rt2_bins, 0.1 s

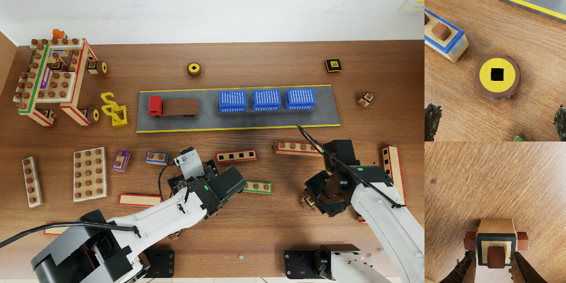R 171 -245 54, 2 -1 -100, -84 -54 -1, 27. L 247 111 64, 61 32 -72, 44 -90 -2, 86. Camera 60 36 785, 36 1 -93, 0 -100 -1

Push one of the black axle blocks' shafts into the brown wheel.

0 128 128 127 128 128 128 184 128 128 128 128 128 128 21
